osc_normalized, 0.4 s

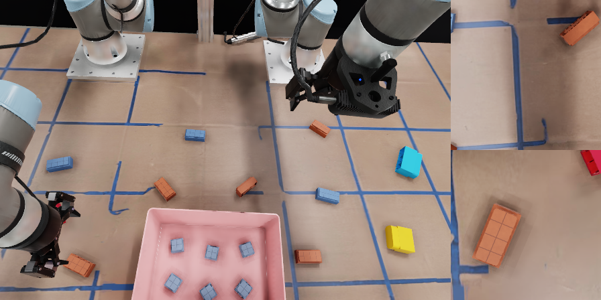R 705 -267 144, -3 -1 -100, -100 1 3, 88. L 487 230 315, -15 -6 -99, -4 -100 6, 88. Camera 812 19 714, -49 6 -87, 2 100 6

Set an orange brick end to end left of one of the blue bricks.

[0.136, -0.017, -0.228, 0.003, -0.026, -0.314, -1.00, 0.000, 0.000, 0.000, 0.000, 0.000, 0.000, -1.00]
